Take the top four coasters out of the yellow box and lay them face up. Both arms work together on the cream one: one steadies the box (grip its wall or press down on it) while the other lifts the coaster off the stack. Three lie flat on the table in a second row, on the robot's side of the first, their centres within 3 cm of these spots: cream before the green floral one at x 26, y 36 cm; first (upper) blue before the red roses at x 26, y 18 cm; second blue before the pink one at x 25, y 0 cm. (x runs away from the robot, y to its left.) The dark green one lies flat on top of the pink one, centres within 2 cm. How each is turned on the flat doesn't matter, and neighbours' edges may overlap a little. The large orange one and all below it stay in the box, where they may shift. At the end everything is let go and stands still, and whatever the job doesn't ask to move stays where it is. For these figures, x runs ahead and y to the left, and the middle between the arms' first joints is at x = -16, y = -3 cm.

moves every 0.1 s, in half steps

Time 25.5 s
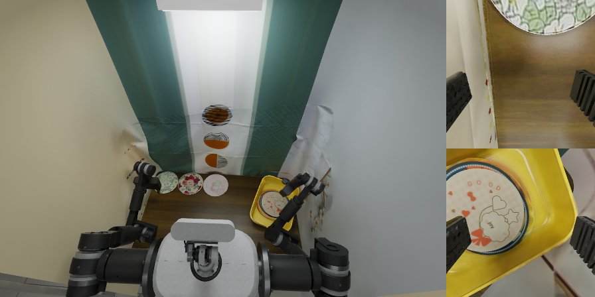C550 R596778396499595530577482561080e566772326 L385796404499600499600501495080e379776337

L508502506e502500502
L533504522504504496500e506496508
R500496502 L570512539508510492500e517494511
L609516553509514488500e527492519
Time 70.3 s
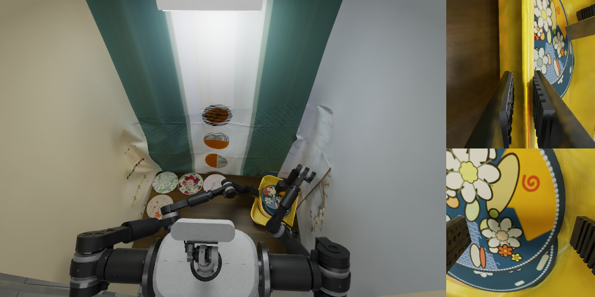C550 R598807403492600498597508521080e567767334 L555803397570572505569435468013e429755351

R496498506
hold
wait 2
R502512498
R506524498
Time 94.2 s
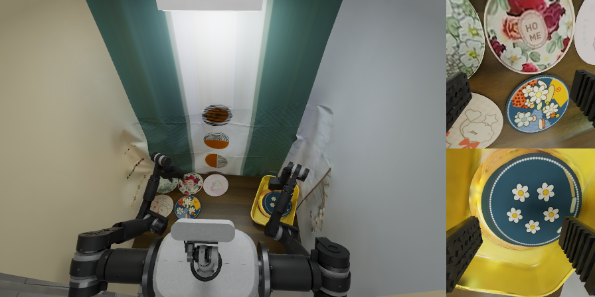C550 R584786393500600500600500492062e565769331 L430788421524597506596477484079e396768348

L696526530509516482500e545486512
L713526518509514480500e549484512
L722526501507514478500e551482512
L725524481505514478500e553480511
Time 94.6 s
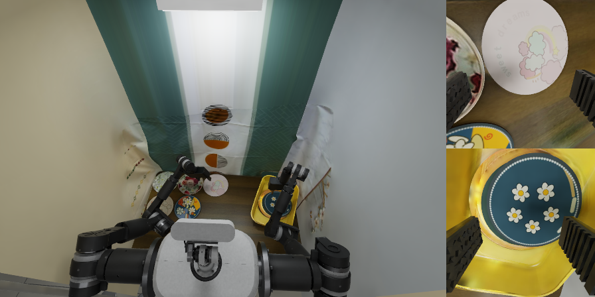C550 R584786393500600500600500492062e565769331 L475794424541591510589463473079e405764351

L721524465503512478500e553478511
L712524452501510478500e555478509
L697522440501508480500e552478505
L679520435499506480500e550478504
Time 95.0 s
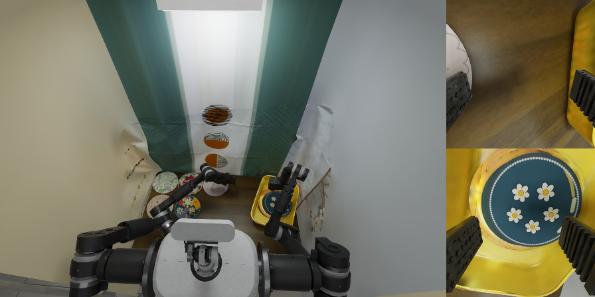C550 R584786393500600500600500492062e565769331 L518798414556582508580449468079e416760352

L659518434499506480500e548478504
L637518435499504484500e544478502
L615516440499504486500e540480500
L594512449499502488500e534482500
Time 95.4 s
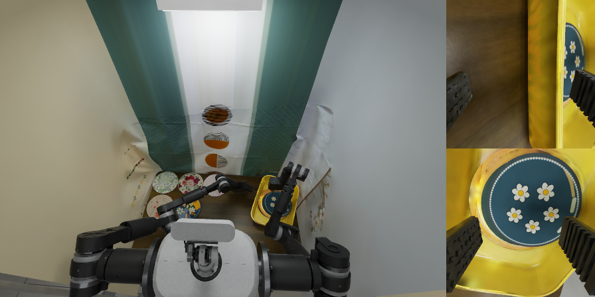C550 R584786393500600500600500492062e565769331 L546801402566575506572439467079e424756353

L570510459498500490500e528486499
L549508470500502494500e520488499
L527504483e512492499
L510502494e506496500
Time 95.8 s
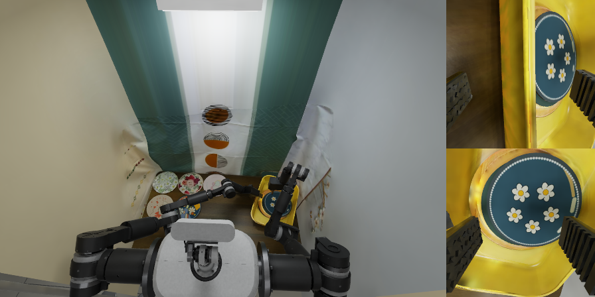C550 R584786393500600500600500492062e565769331 L554803397569572505569436467079e428754353

hold
hold
hold
hold
L500500500498498498460
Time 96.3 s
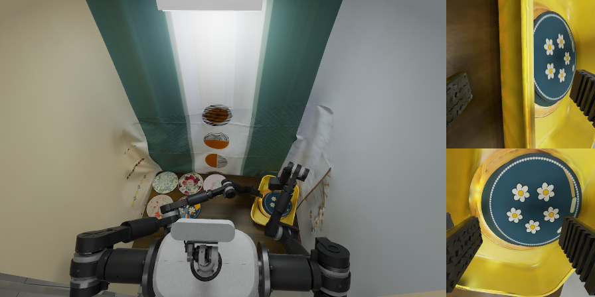C550 R584786393500600500600500492062e565769331 L555803397569572505569436467072e428754352

L500498502498498498460
L500500502500500498460
L502500500500500500460e506506490
L500500500498500500466e506506490
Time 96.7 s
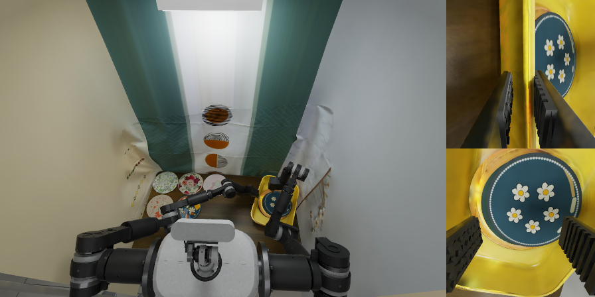C550 R584786393500600500600500492062e565769331 L555803397569572505569435468015e428754352

L502498498498500498485
L500500502500500500488
L500500502500500500488
L500500500500500500488
L500502500
L500504500
L500504500
L500504500
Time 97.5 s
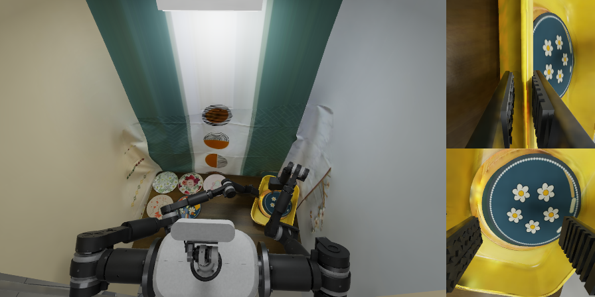C550 R584786393500600500600500492062e566770330 L555803397570571505569435467012e429754352

hold
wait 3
R506536460490500500500e509522472
R519604365470504501500e529566404
R530646286454506502500e543592348
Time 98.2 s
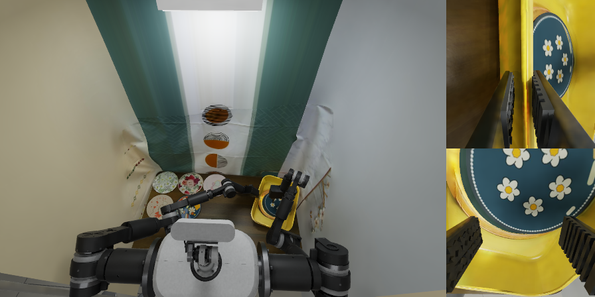C550 R585794382498600491600501491062e567775324 L555803397570571505569435467012e429754351

R527616308460504502500e537572360
R515554405480502501500e519532429
R505514476
hold
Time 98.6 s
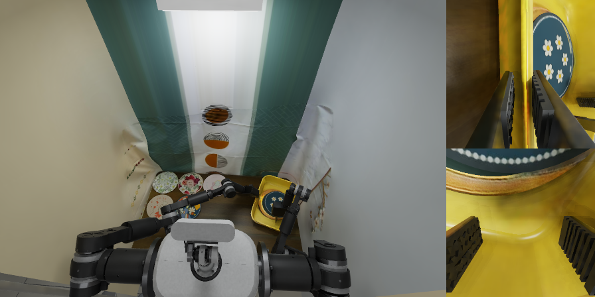C550 R588809357497596473599500489062e572783306 L555803397570571505569435467012e429754351

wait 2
R500506508e500500502
R497518522e500498506
R495520524e500498508
R498510510e500498504
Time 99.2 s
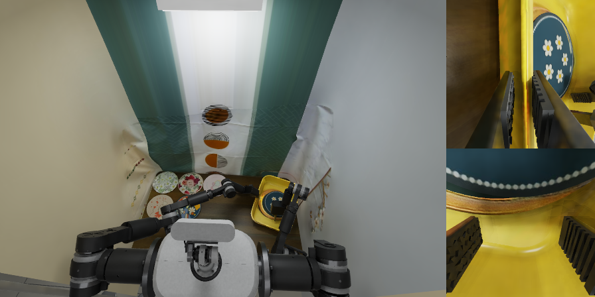C550 R588812360497596473599500489062e572783307 L555803397570571505569435467012e429754351

hold
hold
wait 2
R498504510
R499508518502500498500
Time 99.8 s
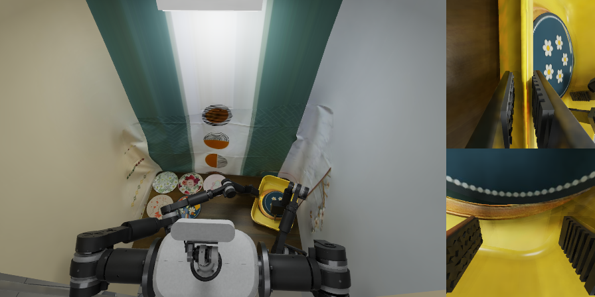C550 R588813362497596474599500489062e572783308 L555803397570571505569435467012e429754351

R499506516
R497506512
R499504514498498500500
R501500514498494500500
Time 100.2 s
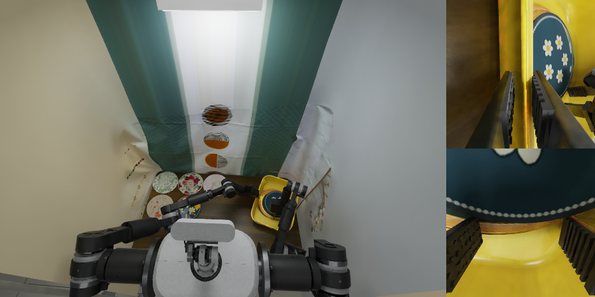C550 R588814365498596474599499490062e572782310 L555803397570571505569435467012e429754351

R507498520500486500500
R513500523500480500500
R513500521500484500500
R511498521500484500500
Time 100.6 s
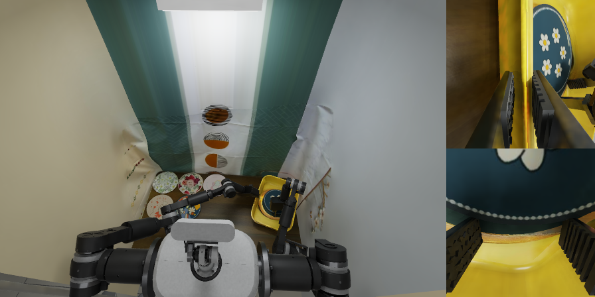C550 R589814369501596473600500502062e575781313 L555803397570571505569435467012e429754351

R509498526500482500500
R509500524500484498500
R509500520500486498500
R507500520500484500500
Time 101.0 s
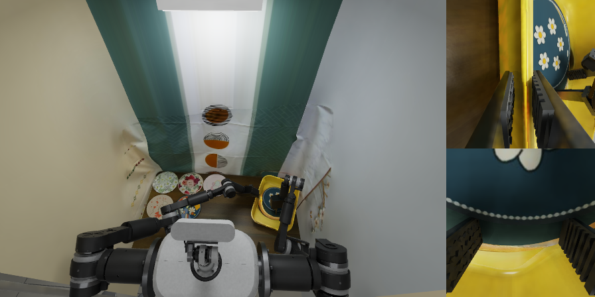C550 R591814373505596474599499514062e577780316 L555803397570571505569435467012e429754351

R505500520500486500500
R505498516500490500500
R505498512500490500500
R502500510500492500500
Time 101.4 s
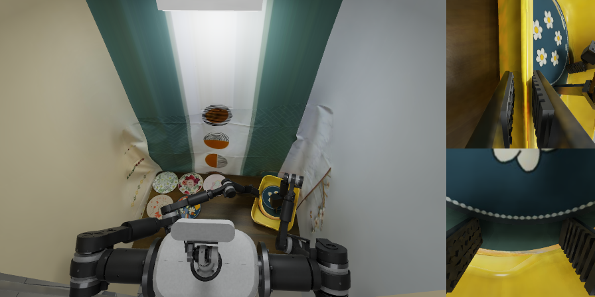C550 R592813376507596474597499522062e579780318 L555802397570571505568435467012e429754351

R502496504
R504492498
R504482496502500500519
R502474498502500500519
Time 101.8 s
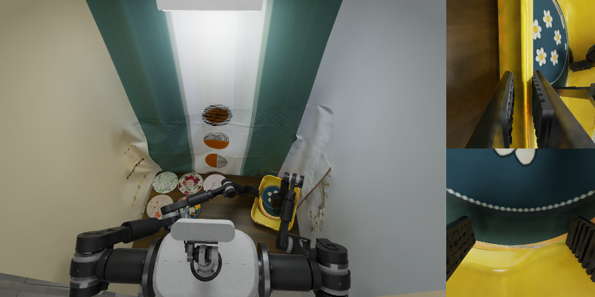C550 R592812376507596475597499523073e580779319 L555802397570571505568435467012e429754351

R502472500500500500507
R502474500
R502486502
hold
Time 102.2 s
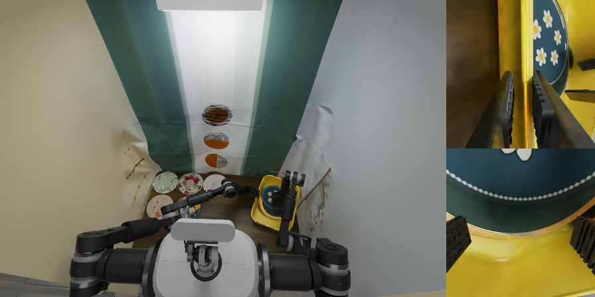C550 R592807376506597475597500523080e580778321 L555802397570571505568435467012e429754351

hold
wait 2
R503500514504500502500e492496506
R511496552512502507500e477484523
R516494589521504515500e460468544
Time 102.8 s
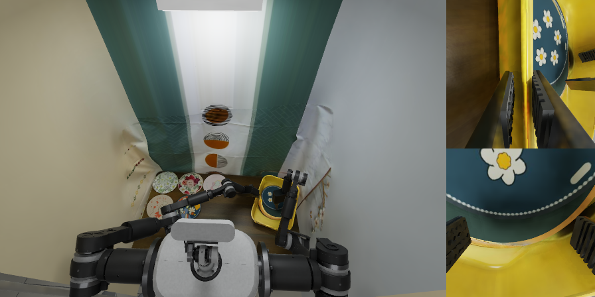C550 R595807384504598481597501523080e578776324 L555802397570571505568435467012e429754351

R519496607527506519500e447454555
R513502601525504519500e445450555
R504506580519502515500e452454546
R496504550511502511500e467468530
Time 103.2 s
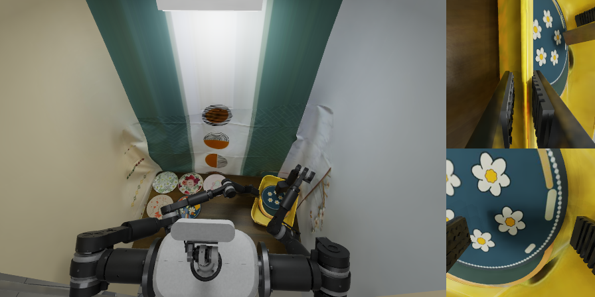C550 R599808402493600496597507521080e569768333 L555802397570571505568435467012e429754351

R493500520504500506500e487486513
R496500504
hold
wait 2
R504510498
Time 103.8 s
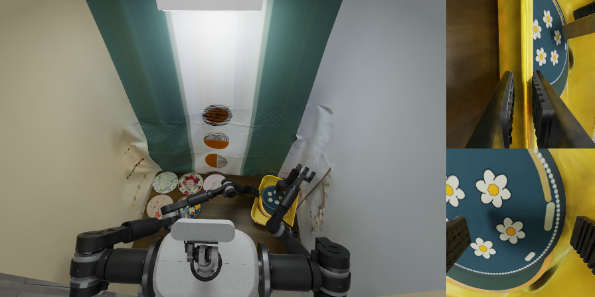C550 R598808404492600498597508521080e567767334 L555802397570571505568435467012e429754351

R506522496
R508524494
R504522494
R502522498e515514485
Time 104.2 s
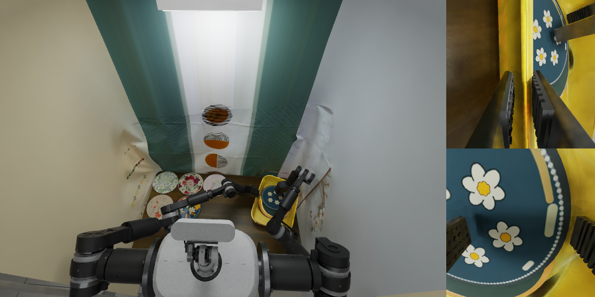C550 R599812403492600498597508522080e567768333 L555802397570571505568435467012e429754351

R500518498e519514487
R504512498
R494506496
R482502495
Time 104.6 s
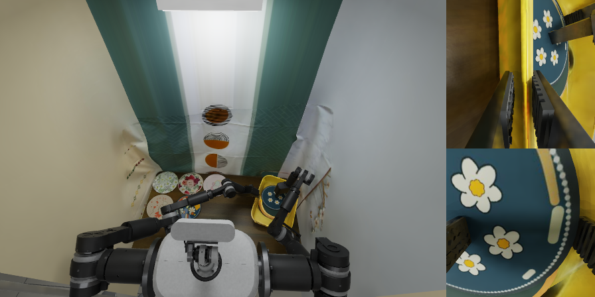C550 R599814403492600498597509522080e570769331 L555802397570571505568435467012e429754351

R488500495500502500495
R494500498500500500495
R500500500500500500495
R500500500500500500495
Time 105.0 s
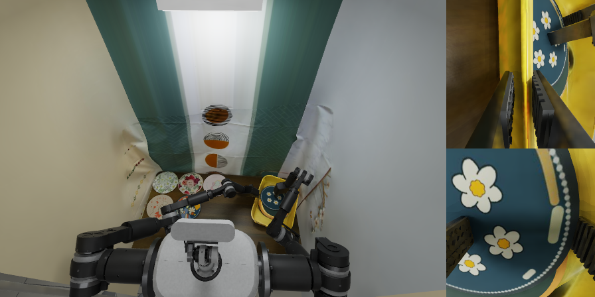C550 R597814402492600498597508521075e569770331 L555802397570571505568435467012e429754351

R500500500500500500495
R500500500500500500495
R500500500500500500495
R500500500500500500495
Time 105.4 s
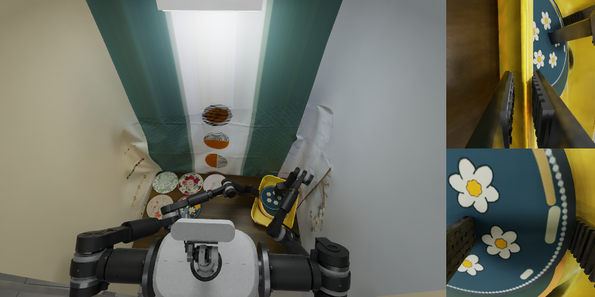C550 R598814402492600498597508521071e569770331 L555802397570571505568435467012e429754351

R500500500500500500495
R500500500500500500495
R498500500500500500495
R500500500500500500508
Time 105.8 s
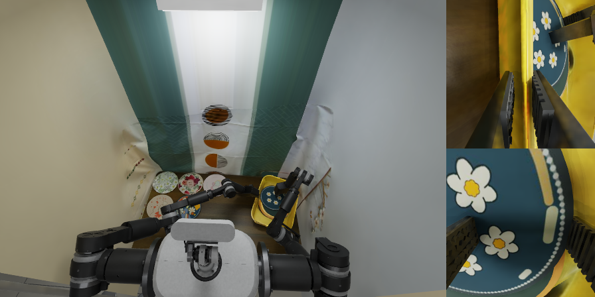C550 R598814402492600498597508521068e569770331 L555802397570571505568435467012e429754351

Re508504498
R498492500
R500484500
R498476500498502502500
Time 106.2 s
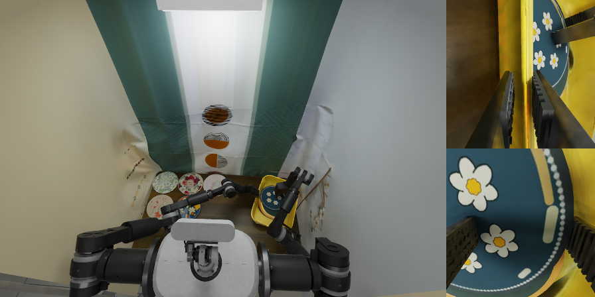C550 R598812402492600497598508520068e570770331 L555802397570571505568435467012e429754351

R496472502496502504500
R496470504496500504500
R498478502e518496509
R496478502496500502500e521496511
